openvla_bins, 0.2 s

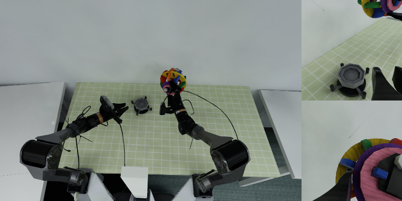R 101 -59 875, -27 -80 53, 3 -56 -83, 90. L -134 32 880, 76 -35 54, 61 67 -42, 19. Camera 944, 2 -55 -83

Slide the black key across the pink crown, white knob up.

128 129 129 127 128 128 125 128 128 128 128 128 128 45
